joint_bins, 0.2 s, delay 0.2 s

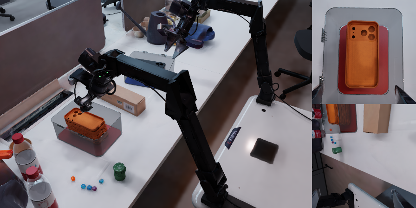R joints 16 107 113 -71 -39 28, 381 -78 253, 11 70 -71, -1 -71 -70, 88. L joints -3 115 117 -60 -3 -5, 506 289 186, 48 2 -88, 6 -100 0, 87. Camera -120 866 853, 40 -66 -63, -85 -52 0

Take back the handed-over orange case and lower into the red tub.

128 128 128 128 128 128 255 128 127 130 125 128 128 255
